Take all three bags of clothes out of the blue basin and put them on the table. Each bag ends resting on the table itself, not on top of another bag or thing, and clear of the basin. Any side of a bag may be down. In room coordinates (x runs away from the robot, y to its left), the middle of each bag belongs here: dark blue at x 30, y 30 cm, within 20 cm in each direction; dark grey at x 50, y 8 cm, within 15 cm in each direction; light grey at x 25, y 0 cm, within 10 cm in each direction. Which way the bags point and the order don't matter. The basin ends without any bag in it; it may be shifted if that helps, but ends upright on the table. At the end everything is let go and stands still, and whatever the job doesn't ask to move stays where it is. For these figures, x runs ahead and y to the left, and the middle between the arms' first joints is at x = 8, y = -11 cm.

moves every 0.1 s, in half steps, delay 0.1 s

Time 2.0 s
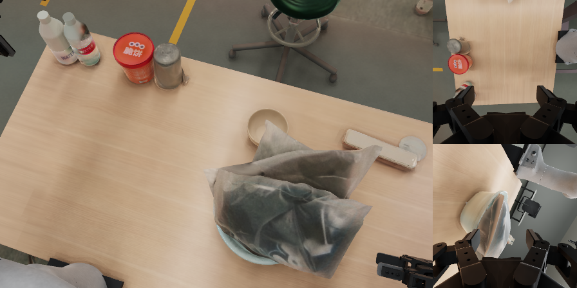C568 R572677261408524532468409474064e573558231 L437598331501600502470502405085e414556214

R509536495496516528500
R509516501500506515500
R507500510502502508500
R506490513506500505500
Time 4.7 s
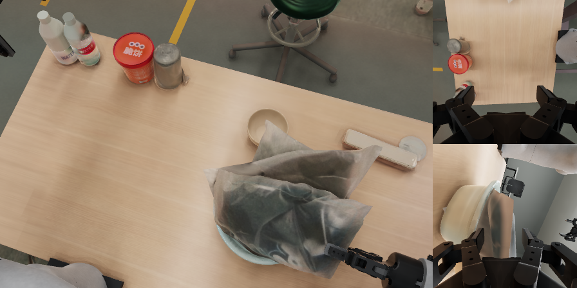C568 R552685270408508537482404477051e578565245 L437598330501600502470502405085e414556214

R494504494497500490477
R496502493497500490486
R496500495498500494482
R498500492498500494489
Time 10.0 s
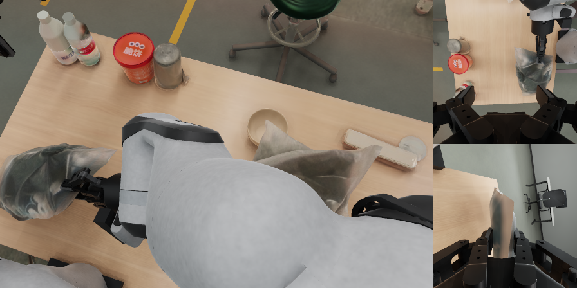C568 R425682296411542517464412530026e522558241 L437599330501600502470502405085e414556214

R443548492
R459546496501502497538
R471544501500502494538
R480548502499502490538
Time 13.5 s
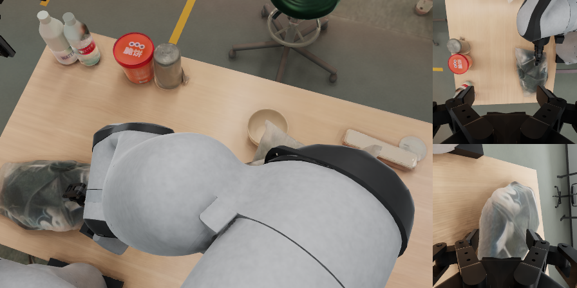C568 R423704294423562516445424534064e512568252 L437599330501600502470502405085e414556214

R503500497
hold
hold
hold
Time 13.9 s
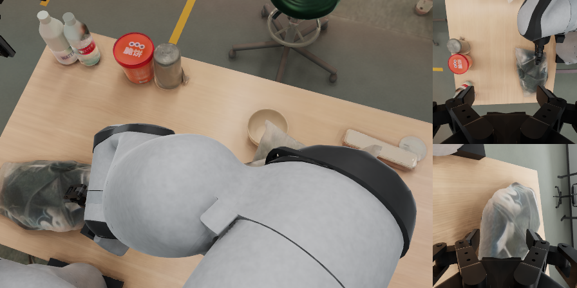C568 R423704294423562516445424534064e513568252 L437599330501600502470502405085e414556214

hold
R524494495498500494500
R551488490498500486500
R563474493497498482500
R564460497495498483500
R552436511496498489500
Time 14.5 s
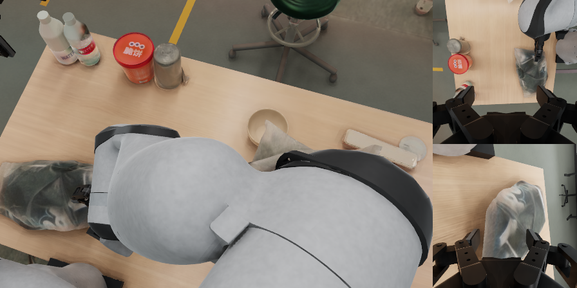C568 R431702294428568515440428534064e516564249 L437599330501600502470502405085e414556214

R542422521498500494500
R547404530501498497500
R558396532504496499500
R583386533508494500500
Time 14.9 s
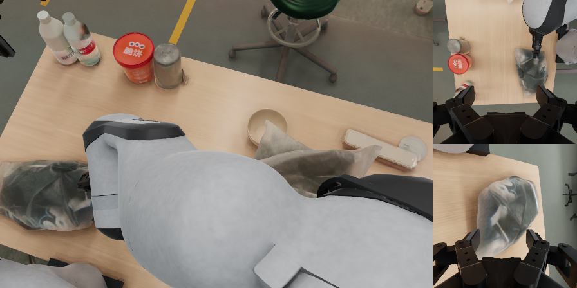C568 R437690299429569515438429533064e522558240 L437599330501600502470502405085e414556214

R604378531513492502500
R624378521514488506500
R638382512515486508500
R652392503515486508500
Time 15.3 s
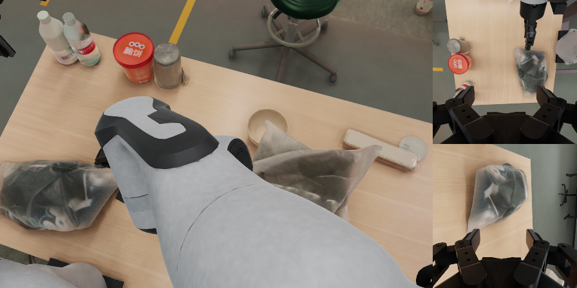C568 R453673307428567519437426523064e531551224 L437599330501600502470502405085e414556214

R660400497515486508500
R662410490515486508500
R663418485515486508500
R664426483517484507500
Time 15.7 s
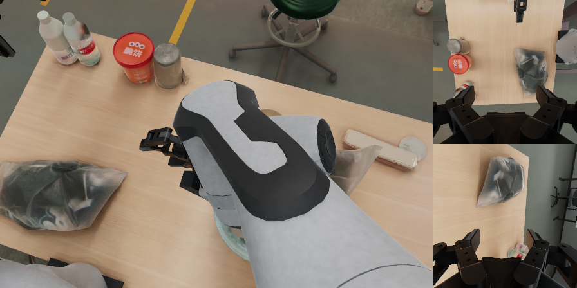C568 R478659310426564521438423513064e539549206 L437599330501600502470502405085e414556214

R664434481519482507500
R666442480521482508500
R667450480521482508500
R669458479519482509500
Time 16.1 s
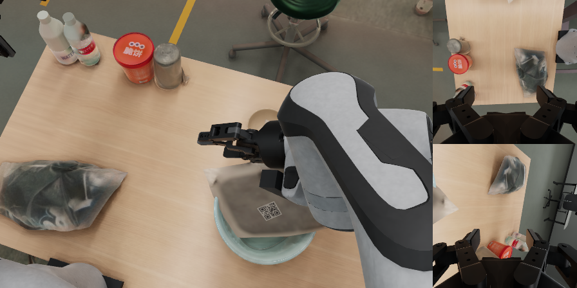C568 R505650309423559523439421501064e542550195 L437599330501600502470502405085e414556214

R670466481519482507500
R671474483519482507500
R674478486521482506500
R677490489521482506500
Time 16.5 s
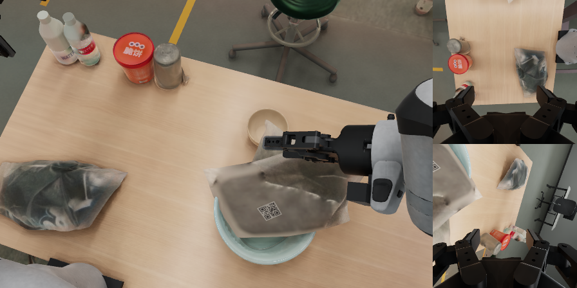C568 R531645306420554525442420488064e545550194 L437599330501600502470502405085e414556214

R681504490518480505500
R681522488516480505500
R682536486514480504500
R667556484512480505500
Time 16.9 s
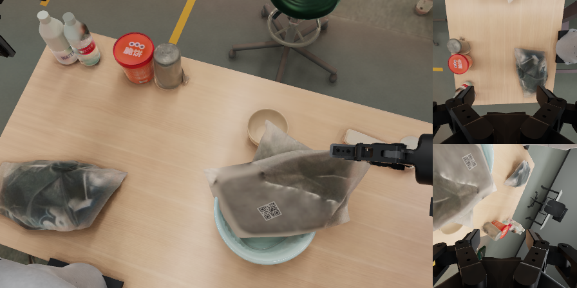C568 R556644303417549528444421475064e550549203 L437599330501600502470502405085e414556214

R652570483511480503500
R620586482509480503500
R594598479507480502500
R558608478503482503500
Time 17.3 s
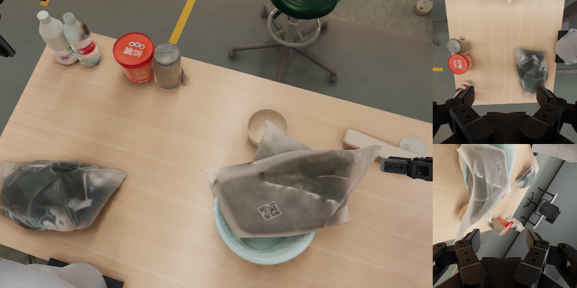C568 R575653300416546528447423466064e558551218 L437599330501600502470502405085e414556214

R533612477501484502500
R517582482499488503500
R514550491499492503500
R515522500
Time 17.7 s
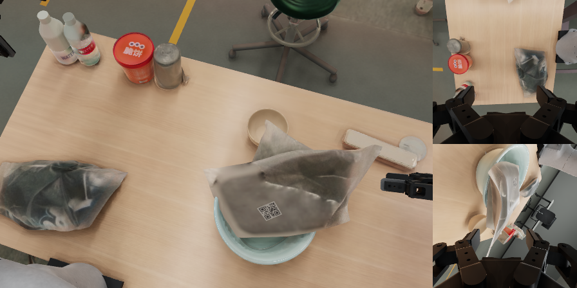C568 R577667296414545524449423462064e563553229 L437599330501600502470502405085e414556214

R516506505
R516502505
R514502504
R511504503
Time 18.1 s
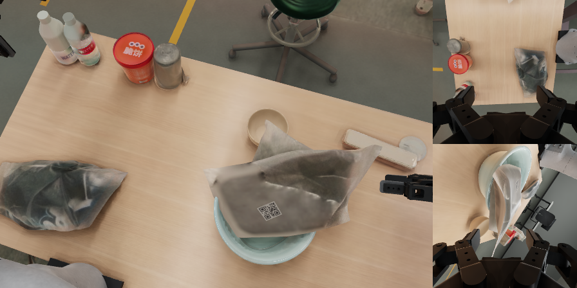C568 R578667297414545523449423462064e564554231 L437599330501600502470502405085e414556214

R508506500
R504506499
R502504499
hold
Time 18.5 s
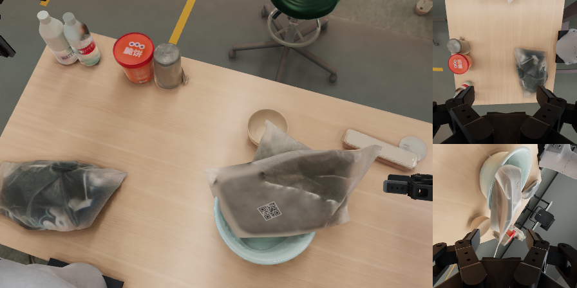C568 R579668297413545523450422462064e565555233 L437599330501600502470502405085e414556214

hold
R498498501
R496498501
R496498501
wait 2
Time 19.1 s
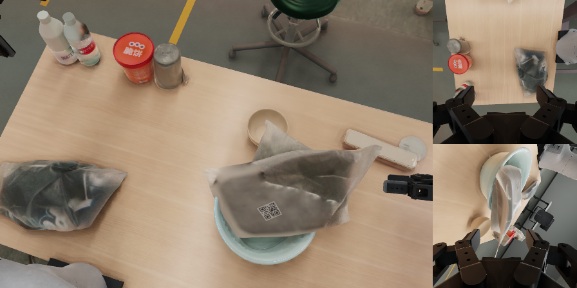C568 R579668297413545522450422462064e565555234 L437599330501600502470502405085e414556214

hold
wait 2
R473512506
R447526512497500499500
R424540517
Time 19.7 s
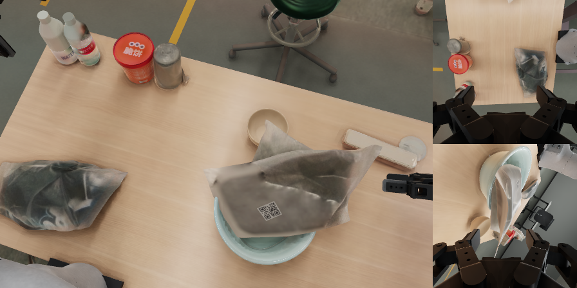C568 R577668298413544523451422462064e564555234 L437599330501600502470502405085e414556214

R433538514
R429542514
R429544514
R438540511
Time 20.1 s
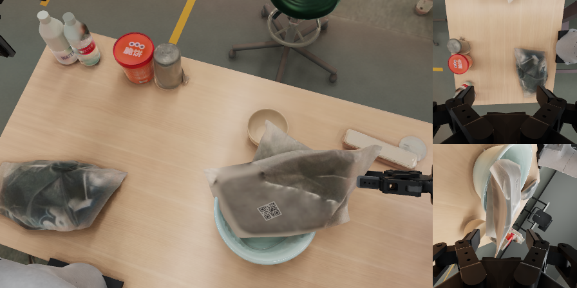C568 R566673301412543521452421462064e562555236 L437599330501600502470502405085e414556214

R438540509
R440540510
R458532507501504496489
R471524503499502496489
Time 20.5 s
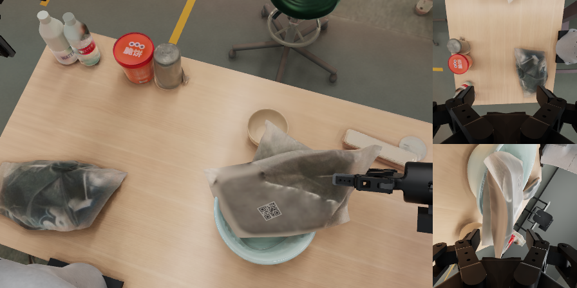C568 R557677303412543521452421462060e561555237 L437599330501600502470502405085e414556214

R489518497498502494476
R501514496500502494484
R503512497500502494475
R505510496501502496484
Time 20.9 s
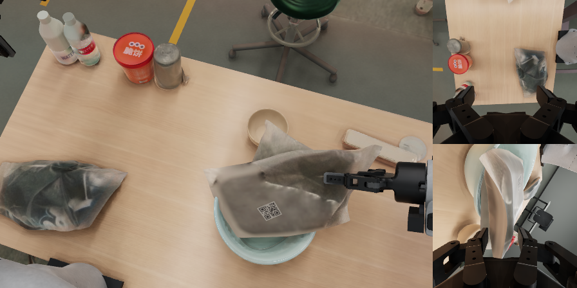C568 R556678303413543522452421463033e560555237 L437599330501600502470502405085e414556214

R505508494501502496484
R505506494501502496491
R506506494501502496476
R508504493501502496477
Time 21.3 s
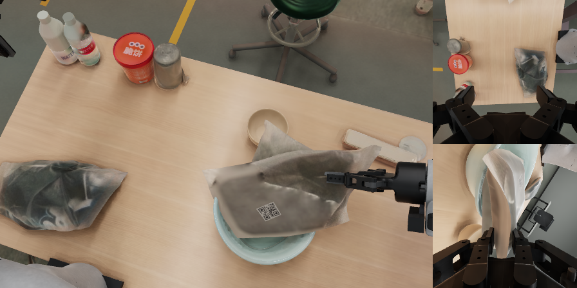C568 R556678303413544522451421463023e560555237 L437599330501600502470502405085e414556214

R506486494501502496477
R505468494501502496477
R503444495
R498426494
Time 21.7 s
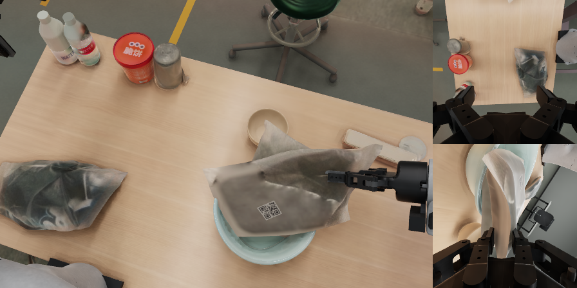C568 R557676304413544523451422462023e560554234 L437599330501600502470502405085e414556214

R485406492
R472392490
R471416486
R474446483
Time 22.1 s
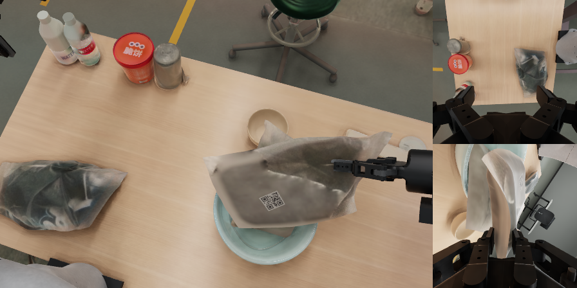C568 R556663306414544524450423462023e557551226 L437599330501600502470502405085e414556214

R481476479494498500490
R487494479494498500490
R492502481493496498490
R493502483493496498490
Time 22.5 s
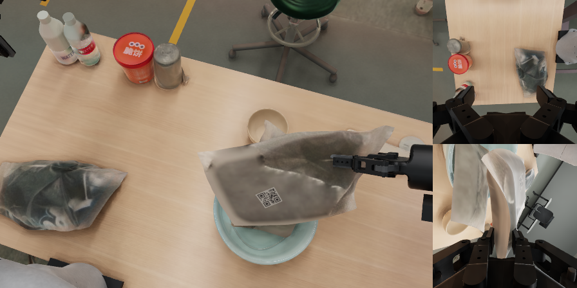C568 R554660305413544524450422462023e556550220 L437599330501600502470502405085e414556214

R496498489495498497490
R498496492
R501494496
R503496497
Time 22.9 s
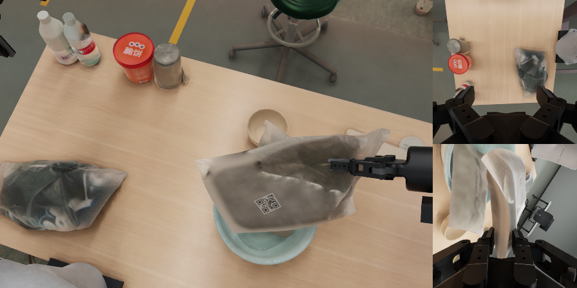C568 R553660304413545522450422463023e555550220 L437599330501600502470502405085e414556214

hold
hold
R501504502
R501504502
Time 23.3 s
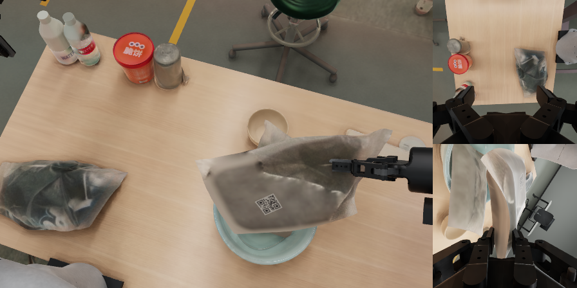C568 R554659303414545522450422463023e555550218 L437599330501600502470502405085e414556214

R501504502
R501504504
R501504504
R501504504
R501504502
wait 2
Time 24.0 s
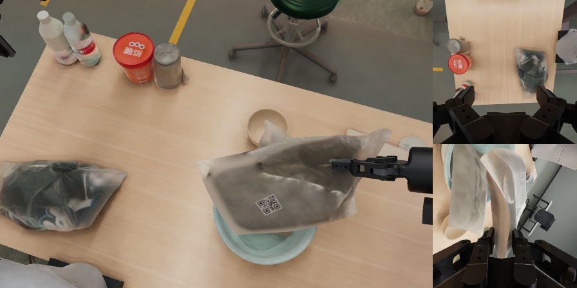C568 R554660303414546522449422463023e555550219 L437599330501600502470502405085e414556214

hold
R470502520494504502490
R440502537488508502490
R397504561482516503490
R367504577478520503490
R348508584476522503490
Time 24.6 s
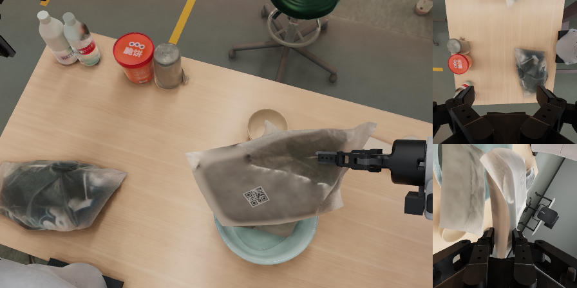C568 R543662310415547524448419472023e552550220 L437599330501600502470502405085e414556214

R342512586473524502490
R343520588473526502490
R347528589472526504490
R350542590470528505490
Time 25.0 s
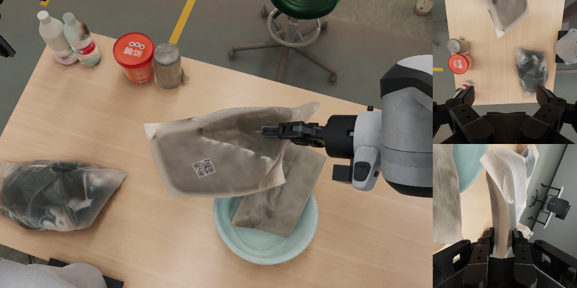C568 R518664323418551527445417489023e547550224 L437599330501600502470502405085e414556214

R354552597470526505490
R358566604470526503490
R358576609470526503490
R365588606470526505490
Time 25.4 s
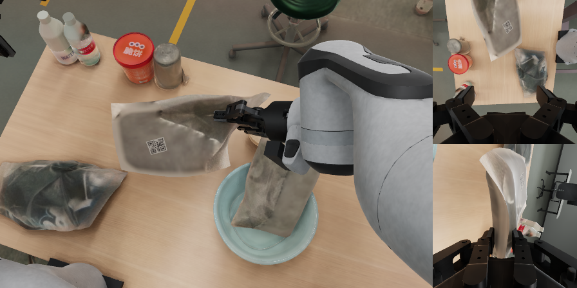C568 R497671333421554529445417509023e542553234 L437599330501600502470502405085e414556214

R371598605472526504490
R392600592480518504490
R413598583489512504490
R436586570495508504490
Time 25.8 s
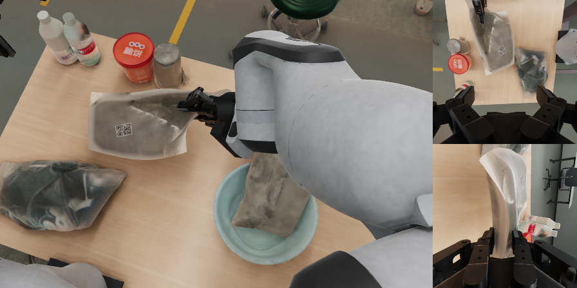C568 R479684343424557529448418523023e536560249 L437599330501600502470502405085e414556214

R452576561499506503490
R465562550
R471552542
R483542533502502493540
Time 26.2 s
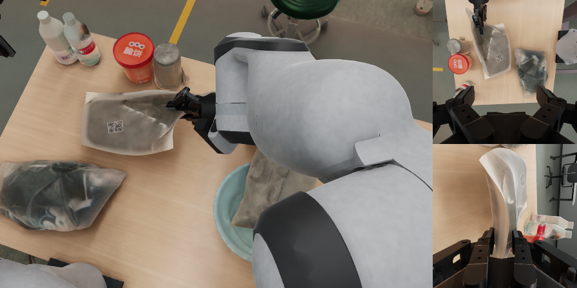C568 R474694348424557529449418526023e532566259 L437599330501600502470502404085e414556214

R493536523498502486540
R501532516495500478540
R503530510492500475532
R506530506490498474524
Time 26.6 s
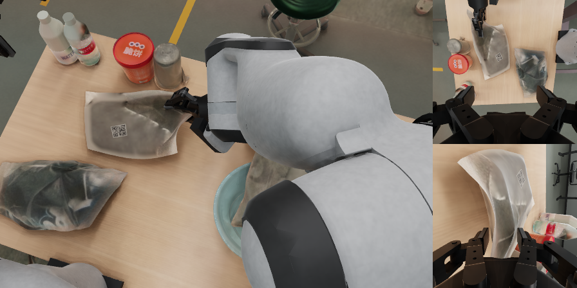C568 R475698349429564529442424528048e531568261 L437599330501600502470502404085e414556214

R508532506490500474516
R510534505490500474508
R512538505489500472500
R508532506492500480500
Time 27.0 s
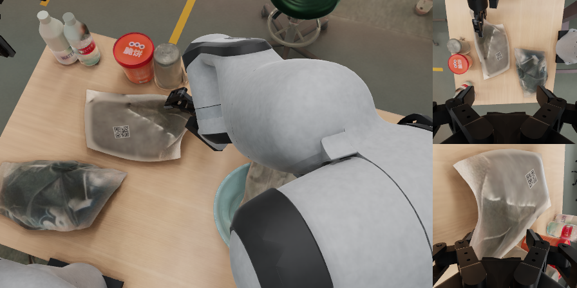C568 R477701348438574525433433532064e528568261 L437599330501600502470502404085e414556214

R503524510496500487500
R499520511498500494500
R500516513
R500516513
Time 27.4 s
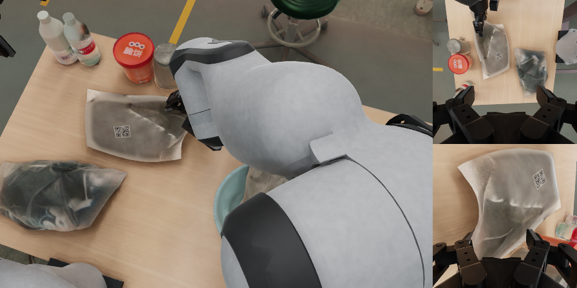C568 R477702348441577524430437533064e527569261 L437599330501600502470502404085e414556214

R500516513
R499514509
R497510505
R497506503
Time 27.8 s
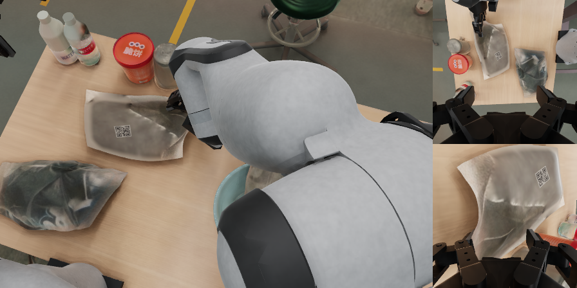C568 R478704349442578524429438533064e526570262 L437599330501600502470502404085e414556214

hold
hold
hold
hold
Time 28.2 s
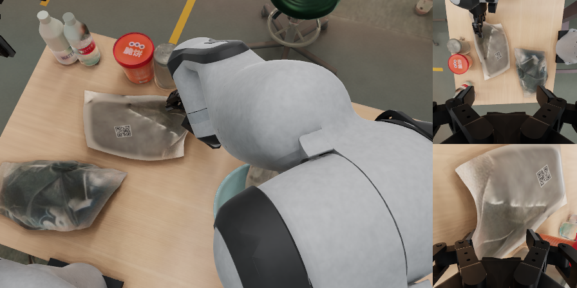C568 R477704349442578524429438533064e526570262 L437599330501600502470502404085e414556214

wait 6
R527492487498500492500
R552484478493500485500
R564468470493500483500
R565450465493500483500
R554422465498496492500
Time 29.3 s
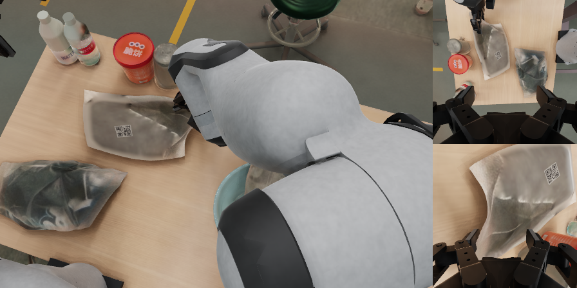C568 R484703349448583521425444535064e527568259 L437599330501600502470502404085e414556214

R546400465499490498500
R553380461501474510500
R566368457501460518500
R596364452504448526500
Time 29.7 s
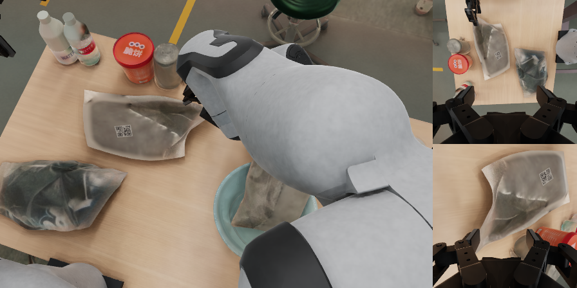C568 R491688347446583517422444527064e533561251 L437599330501600502470502404085e414556214

R621366450507440529500
R640382446509434531500
R647396448509432531500
R651418453510430532500
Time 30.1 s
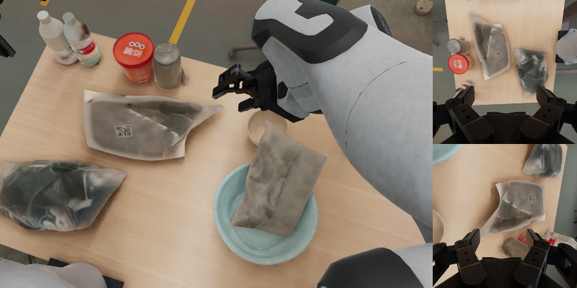C568 R512670341433574500426433503064e543556244 L437599330501600502470502405085e414556214

R653436461512430532500
R656462464512430532500
R660486469510428532500
R651514472510430532500
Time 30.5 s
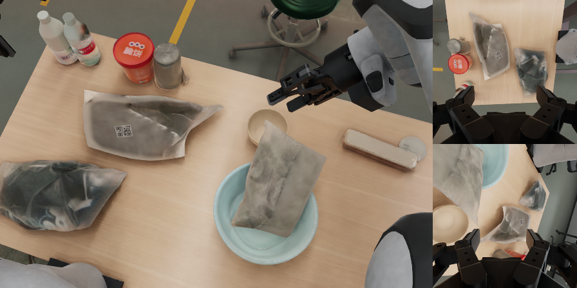C568 R537660332427566480439425477064e551559248 L437599330501600502470502405085e414556214

R640536478508434533500
R613558480508440531500
R590570481507444529500
R555584483506454525500
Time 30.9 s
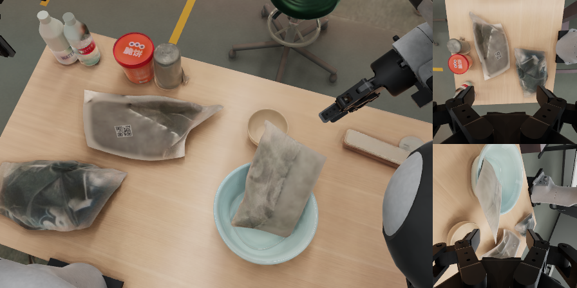C568 R557667327429558461457419460064e559568260 L437599330501600502470502405085e414556214

R528590483507460523500
R508562491506472519500
R499530498505482517500
R499504504504488513500
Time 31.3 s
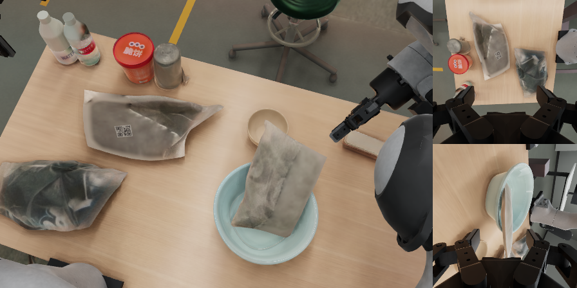C568 R560680324432554451467418454064e562576268 L437599330501600502470502405085e414556214

R502488506505492511500
R501484504505494511500
R501486502504494511500
R500492500503496510500
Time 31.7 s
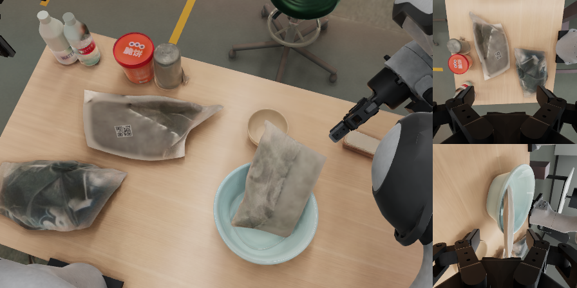C568 R560678325432554451470418452064e562577269 L437599330501600502470502405085e414556214

R500498500502498506500
hold
R497504499
R496504501
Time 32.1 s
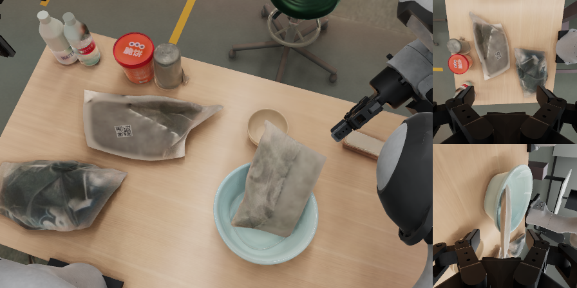C568 R560678325431552450473417451064e563577269 L437599330501600502470502405085e414556214

R498502501
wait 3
R480514483
R459530469
R442542455499504498500
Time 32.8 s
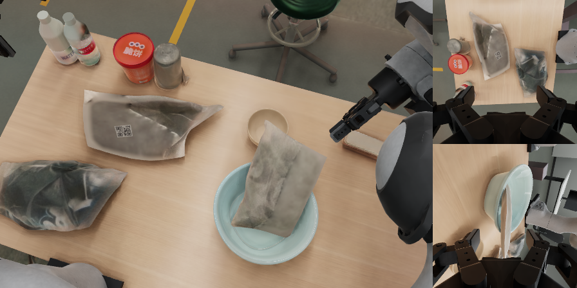C568 R559679324431551449474417452064e563578269 L437599330501600502470502405085e414556214

R430554448
R422554444503504497500
R436534457506506498500
R442526461506506498500
